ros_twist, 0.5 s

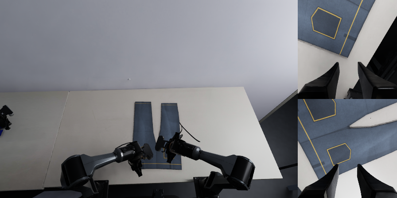R 196 -117 116, 29 3 -96, 89 -37 26, 34. L 118 84 104, 0 0 -100, -93 -38 -1, 34. Camera -109 21 1079, 56 -2 -83, -3 -100 0

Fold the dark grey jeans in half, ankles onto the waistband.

right_twist: {linear: {x: 0.175, y: 0.181, z: -0.040}, angular: {x: 0.33, y: -0.07, z: -0.98}}
right_gripper: {position: 0.030}
left_twist: {linear: {x: 0.032, y: 0.018, z: -0.027}, angular: {x: 0.01, y: 0.01, z: 1.07}}
left_gripper: {position: 0.030}
